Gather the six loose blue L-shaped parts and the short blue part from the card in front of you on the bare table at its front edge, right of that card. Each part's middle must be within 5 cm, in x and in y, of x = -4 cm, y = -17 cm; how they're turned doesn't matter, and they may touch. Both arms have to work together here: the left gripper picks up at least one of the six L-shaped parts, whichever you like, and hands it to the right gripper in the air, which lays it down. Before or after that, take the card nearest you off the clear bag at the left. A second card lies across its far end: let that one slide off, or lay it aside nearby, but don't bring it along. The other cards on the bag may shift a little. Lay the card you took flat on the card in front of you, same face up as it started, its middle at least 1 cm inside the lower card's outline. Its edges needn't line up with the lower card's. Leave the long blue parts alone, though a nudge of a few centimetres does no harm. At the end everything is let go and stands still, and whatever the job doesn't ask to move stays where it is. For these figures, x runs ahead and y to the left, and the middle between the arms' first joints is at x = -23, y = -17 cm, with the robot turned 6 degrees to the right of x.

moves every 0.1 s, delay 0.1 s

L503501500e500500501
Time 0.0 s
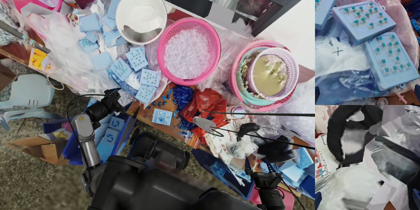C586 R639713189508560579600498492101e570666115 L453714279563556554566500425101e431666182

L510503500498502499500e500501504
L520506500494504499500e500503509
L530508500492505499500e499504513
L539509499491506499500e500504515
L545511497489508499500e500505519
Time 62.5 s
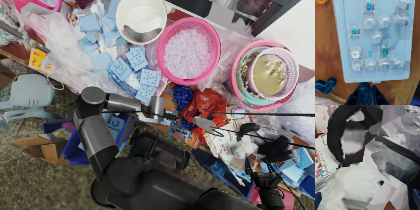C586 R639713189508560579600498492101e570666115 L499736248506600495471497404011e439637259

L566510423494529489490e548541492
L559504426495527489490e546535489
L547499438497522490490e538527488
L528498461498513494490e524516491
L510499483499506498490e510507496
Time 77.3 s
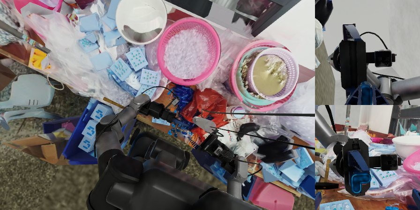C586 R547701229421493561561483578101e585672132 L540698234590478461475403497011e446669232

R499500500
hold
hold
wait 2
R497499502500500500460
R494498504500500500460
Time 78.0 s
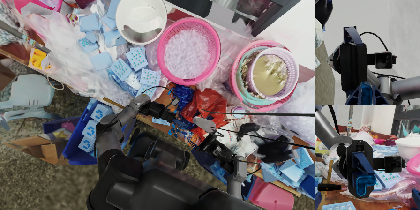C586 R546701229420493560560483578094e585671132 L540698234590478461475403497011e446669232

R492498504501500500460
R493498504501500500472
R493498504500500500484e504499501
R494498503500500500495e506498500
R494499501
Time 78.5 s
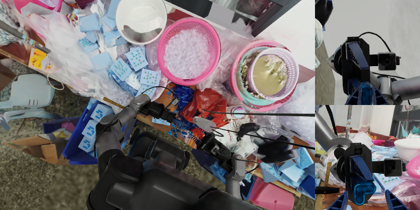C586 R543700231421492560561483578041e585672133 L540698234590478461475403497011e446669232

R495500502
R496500503
R496500503
R496501503
R496501503
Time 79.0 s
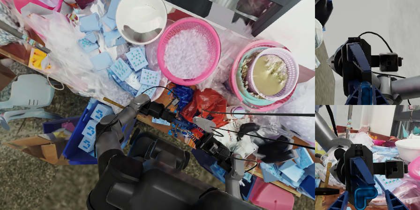C586 R541700232420492560560483578041e585672133 L540698234590478461475403497011e446669232

R496501502
R496501502
R496501502
R496501502
R496502502
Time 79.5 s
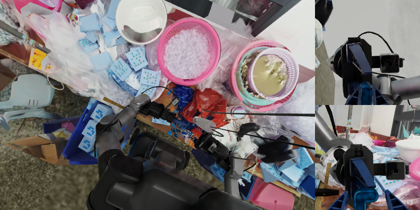C586 R540700233420492560560483578041e585672134 L540698234590478461475403497011e446669232

R496502503
R497501502
R497501502
R497501502
R498501501500500500460
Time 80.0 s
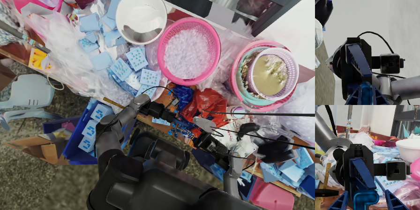C586 R538700234420492560560483578041e584673135 L540698234590478461475403497011e446669232

R499501500500500500460
R499501500500500500473
R500501500500500500478
R500501500500500500478
R500500501500500500478
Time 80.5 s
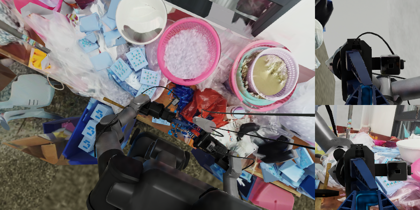C586 R538700234420492560560483578023e584673135 L540698235590478462475403497011e446669232

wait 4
L500500500500501500516
L500500500500501500516
L500501500500500500513
hold
hold
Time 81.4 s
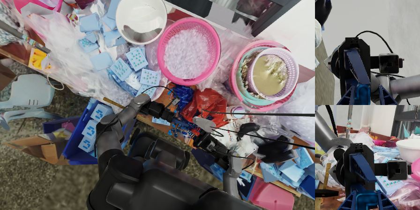C586 R538700235420492560560483578023e584673135 L540698234589478461475403497026e446669233

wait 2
L496502504
L491503508
L489502510
L490502512
R499506497498497495490 L489502512502499502500
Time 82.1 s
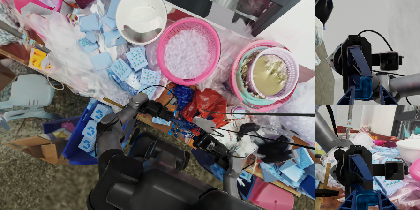C586 R538700234420492560560483578023e585673135 L537700236589478461475403497026e446668234

R499511494496495490490 L489503512503498503500
R499513493496494488490 L489504511506497506500
R498512492497494488490 L489505510508496508500e472484505
R498512493497494487490 L488504510508496508500e471481505
R498512493497494487490 L488506507507496508500
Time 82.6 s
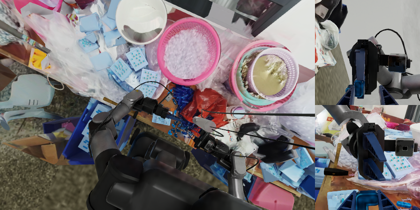C586 R538706232416511553550478584023e591670134 L532702242593490464484402487026e438663235

R498512493497494488490 L488505508507496508500
R498512492496494488490 L487505509508496508500
R498512493496494488490 L488505510508496508500
R498512493497493488490 L488505509508496509500
R498512493497493488490 L488505509508496509540
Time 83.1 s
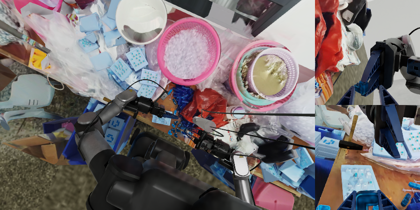C586 R537713228416533543537475590023e598667135 L526705245595508470500404474026e427655235

R498512493497494488490 L488504509508496508540
R498512493497494488490 L488505509508496508540
R498512493497494488490 L488505509508496508540
R498512493497494487490 L488504509508496508531
R498512493497493488490 L489504509509496508516
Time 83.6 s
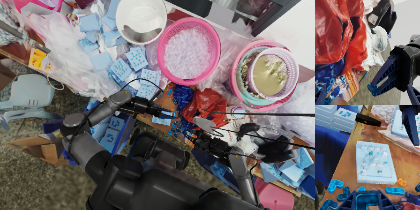C586 R537720225422553532522475594023e604664139 L521709249594526479517409461092e418647234

R498511493497493488490 L489504509509496508500
R499512493496494488490 L488504509508497508500
R498511492497493488490 L488505509508497509500
R498511493497493488490 L488505510508496509500
R497511494497494488490 L488504508508496508500
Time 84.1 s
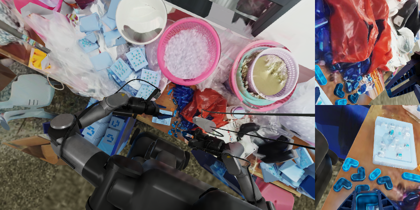C586 R538727221433571520507479598023e607664146 L515712254590543491533420450101e412638233

R497511494497494488490 L488504508508496508500
R496511493496493489490 L489504509508496508500
R497511494496493489490 L489505509508496508500
R498512494497494488490 L488505507507496508500
R498512493497494488490 L488505507507497509500
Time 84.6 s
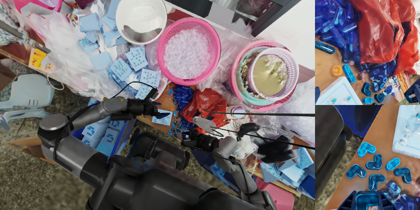C586 R538733218449585509493486599023e605666155 L509715259583555505548433443101e409630233

R496511493496493489490e498500527 L488505507507497509500
R497511494496493489490e500497531 L489504508508497508500
R500513495497493487490 L489505508508496508500
R499513495497493487490 L489505508508496508500
R497512495497495491490e495497526 L489504507508497508500
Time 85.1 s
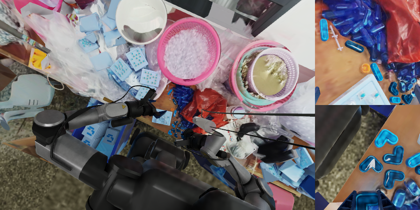C586 R538740214468595498481496598023e603666166 L503718263573566519561450439101e409622237

R498513496498497494490e501493524 L489504507508497508500
R502514498499497496490 L489504508507496508500
R502514499 L489505508507496509500
R500512500 L489505508508496509500
R499510499e503495507 L489504508508496508500
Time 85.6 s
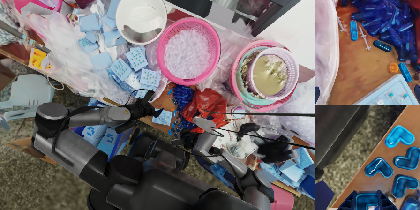C586 R537746213476597495477500597023e601665174 L497721267560573533571470437101e412618242

R499508498e505493509 L490505507507496507500
R503506499 L491505507507496507500
R502503499500500500514 L491506506507496508500
R501501499500500500511 L491506506507496508500
R501501499500500500509e504495507 L491506506507496508500
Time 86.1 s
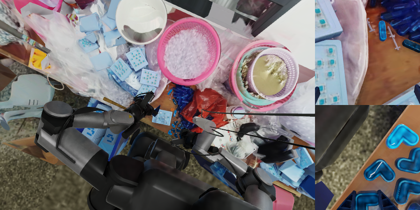C586 R537749213475597495477499597028e602664176 L491724272546575548579490439101e413621244

Re505494508 L490506506507496507500
L495503503504498504500
R501497499 L495504503503498504500
R500494498 L493504505505497505500
R500493499 L493504504505497505500
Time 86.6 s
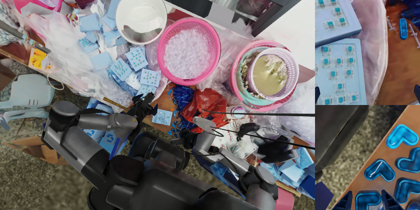C586 R537748213475597495477499597033e604662178 L487726275536574557582504443101e415626244

R501493500e505492508 L493505503504498505500
R501493500e506491510 L494504504504498505500
R502493500 L494504504504498504500
R501494500 L495504503503498503500
R501495499 L495503502503498504500
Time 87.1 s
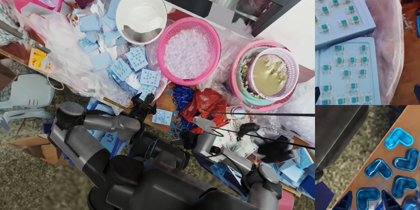C586 R537744213475597495477499597033e606659181 L484728277528572564583515447101e417632244

R501495500 L496503502503498504500
R501495500e504493508 L496503502502498503500
R501495500e504491509 L495503502502499502500
R502496500 L496502502502499502500
R501497499 L496502502502499503500
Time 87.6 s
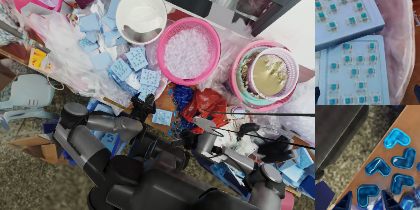C586 R537742213475597495477499597033e607657183 L482730278522570568584522450101e418636243

R501498499 L498502502
R501497499 L497502501502498502500
R501497499e503493507 L497502502502498502500
R500496499e503492508 L498502501502499502500
R501496500 L496502503502499502500
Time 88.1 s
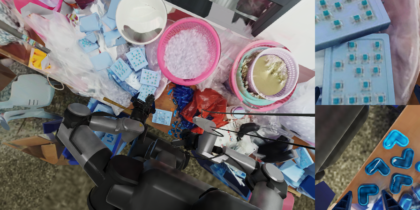C586 R537740213475597495478499597033e608656184 L480731279518568571584527452101e419638243

R501496499 L496502502502499502500
R501497499 L496502502502499503500
R501497499 L497502502502499502500
R501497500 L498502501502499501500
R501498500e502494506 L498501501
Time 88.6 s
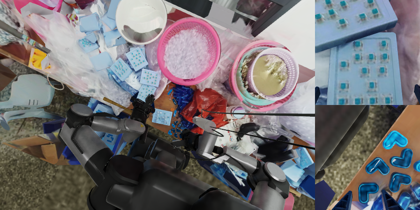C586 R537739213475597495477499597033e609654185 L479732280515566573583532455101e420641243

Re501495505
hold
hold
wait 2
R504496498500504503500 L500502504
R508492498500508505500 L501504507
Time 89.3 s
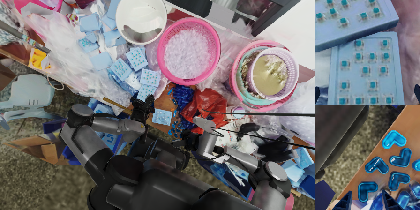C586 R537738213474597495478499598033e610653185 L479732280514566574583532455101e421641242

R511490499501510506505 L502505509
R509489499501510507505 L503505510
R509489498501511507506 L503505510
R510489499501511507500 L504505509500501500500
R510489499501510507505 L502505507
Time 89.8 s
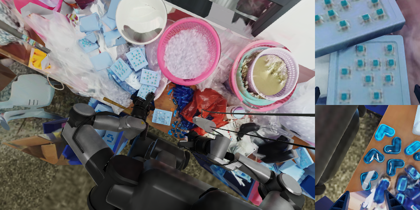C586 R541733212463593502495496600039e618649175 L479735284514566574583533455101e422642243

R510490499501510507500 L500505504
R506494499501507504500 L500503502
R506495498501506503500 L501504501
R505493500501507505500 L500505501
R507494499500507504500 L500505501
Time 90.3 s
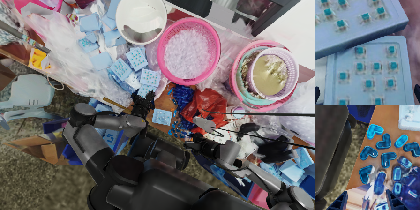C586 R545729212455589510510494599043e624645166 L479737286515566574583533454101e423643243

R506494499501506504505 L500505501
R505493500501506504505 L500504501
R506494499500506503500 L500504501
R504495500500505503500 L500503501
R504496499501504503500 L501502500500500500460
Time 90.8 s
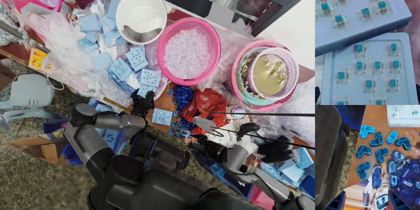C586 R548726212451586515520494598047e627641159 L478739286515566574583533454101e423644243

R504496500501504503500 L501500499500500500460
R504496499500504503500 L500500500500500500460
R503496500500504502500 L500500500500500500460
R503497500500503502500 L500500500500500500460
R502497500501503502500
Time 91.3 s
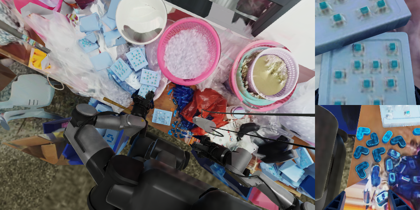C586 R549724211448583519527495596047e628638155 L478740286515566574583533455093e423644243

R503498500
R502498500500502501505
R502497501500502502505
R503497500501503502500
R504498500501503502500e500499490
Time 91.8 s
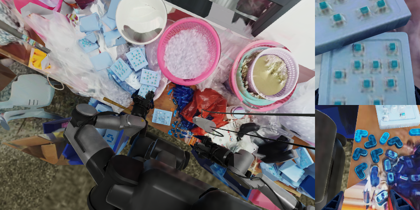C586 R550722211446582522531495595052e629637153 L478740286515566574583533454093e423644243

R503497500500503502500
R503497501500504502500
R503497500500503502500
R502498499500502501500
R502499500
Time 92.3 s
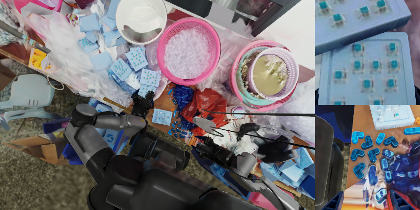C586 R551721211445580525536496593052e629635149 L478740286515566574583533454093e423644243

hold
hold
hold
hold
R504495501501505503500 L501495499493497504490
R507491500501509506500 L502491497486495507490
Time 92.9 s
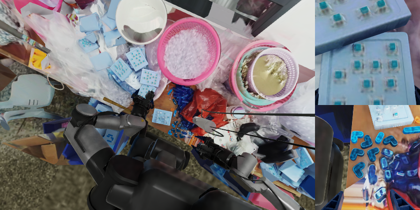C586 R552720211445579526537495593052e630634148 L478740286513568572583533454093e424643244

R510491497501510507506 L505487499485494507490
R510490497501510507506 L505486500486494508490
R511490497500510506506 L506485501485494508490
R511490498500510506500 L507485502485494507490
R507495498500506504500 L507485504486493507490
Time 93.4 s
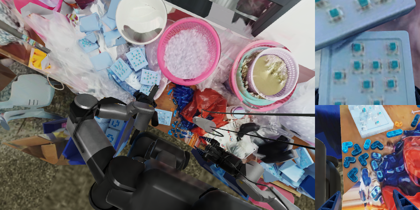C586 R556715211441571538553499585059e631627142 L478735283494587550582532454093e429637253

R502500497 L506487503486493508490
L507488502486494508490
L506488502486494508490
L506488502486494508490
L506489503485494508490
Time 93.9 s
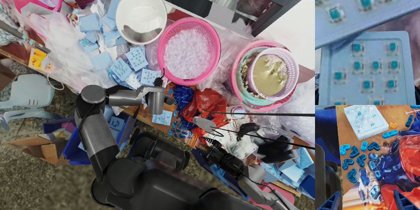C586 R557714211441570540556500583060e631625140 L480730282475594522583532454093e440633261

L503493500492496504490
L501497498
L497500493
L495500495
L495499495
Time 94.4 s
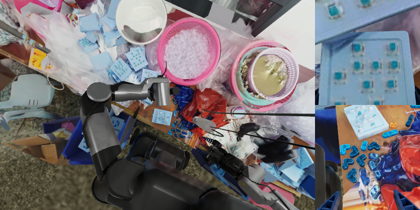C586 R557714211441570540556500583060e631625140 L480728280471595512583532455093e445633263

L496499496
L496500496
L496500496
L496499496
L496499497
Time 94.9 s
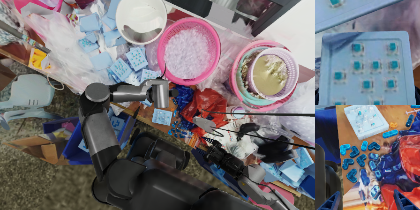C586 R557714211441570540556500583060e631625140 L479728278470595512583532455093e443633263

L497500498
L497500497
L497499497
L496499497
L496499497
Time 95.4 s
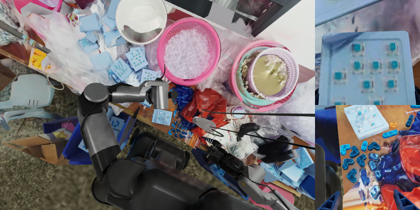C586 R557714211441570540556500583060e631625140 L479727277471595512583532455093e442633262

L496500496
L496500496
L496499496
L497499498
L498500499
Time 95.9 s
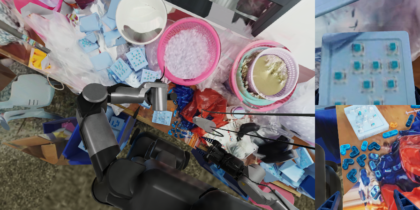C586 R557714211441570540556500583060e631625140 L478727275470595512583532455093e441632262

hold
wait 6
L504501497501503496490
L508502493503507493490
L508504489503508492490
L508504488502508492490
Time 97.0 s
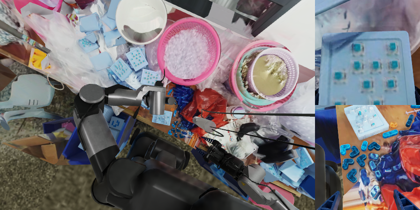C586 R557714211441570540556500583060e631625140 L480728273477596516582528450093e438632261

L508504489503508491490
L509504489503508491490
L508504488502508492490
L508504489503508492490
L508504489503508492490
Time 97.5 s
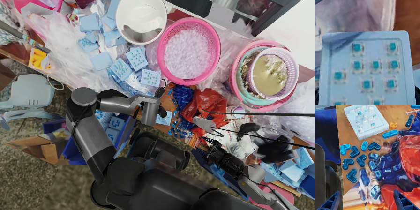C586 R557714211441570540556500583060e631625140 L485729269495597524578519440093e431631257

L508504488502508492490
L509504489503507491490
L508504488503507491490
L508504487502508492490
L508504488502508492490
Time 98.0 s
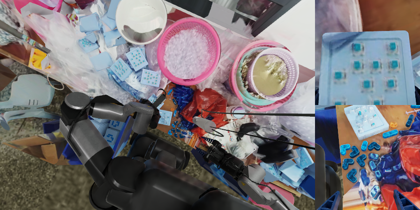C586 R557714211441570540556500583060e631625140 L490731263515594529571511430093e425630252

L508504489503508492490
L507504488503508492490
L508504487502508492490
L507504488502508492490
L507504489503507492490
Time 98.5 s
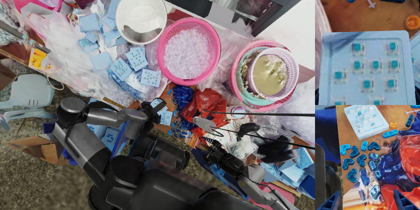C586 R557714211441570540556500583060e631625140 L496732258534589531560505420093e420631247

L506505489503507492490
L508505488503508492490
L507505490503508492490
L508505491503508492490
L508506491503507492490
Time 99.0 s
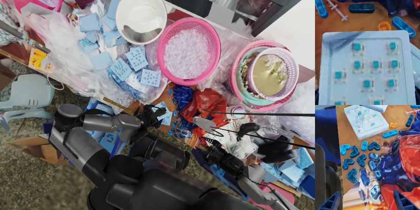C586 R557714211441570540556500583060e631625140 L500734253551581530549502413093e415633242

L506504494501504495490
L504505495500502498490
L507504495501501498490
L507504495501501498490
L505505496
